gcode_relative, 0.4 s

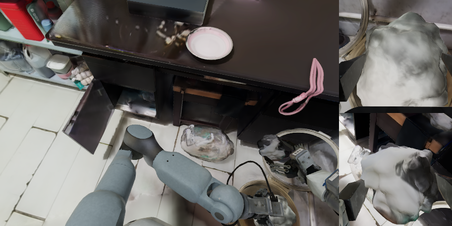R 439 -168 565, 58 57 -58, 80 -53 28, 80. L 272 -277 417, 25 -74 -62, -95 -32 1, 92. Camera 111 81 1195, 44 18 -88, 39 -92 0

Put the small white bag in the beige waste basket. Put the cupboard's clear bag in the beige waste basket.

T1 G91 G1 X0.0 Y0.0 Z0.0 A0.0 B0.0 C0.0 S39.7
T2 G91 G1 X0.6 Y-7.2 Z-78.9 A8.5 B2.6 C-0.1 S75.1
